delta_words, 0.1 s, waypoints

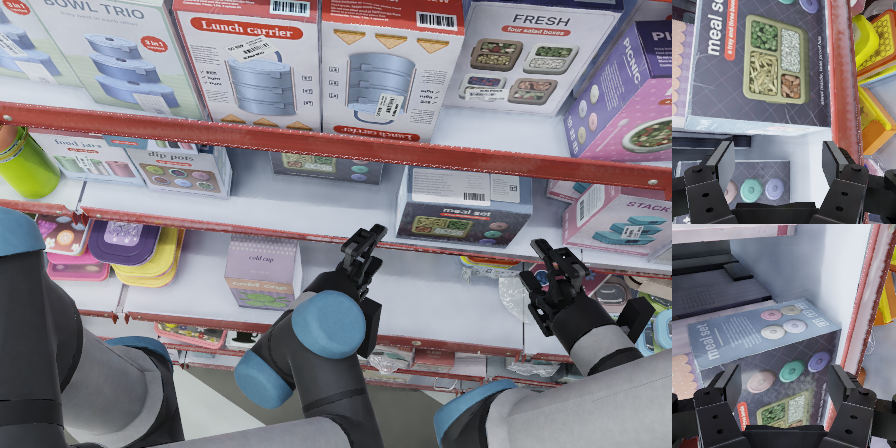R 318 870 291, -29 42 86, -4 89 -45, 60. L 77 873 314, 54 39 75, -4 90 -44, 60. Camera 1291, 2 93 38, 100 -2 0

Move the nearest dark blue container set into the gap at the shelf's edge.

R right 9 up 1 tipaway 0 open 1 L right 8 up 1 near 1 tipaway 0
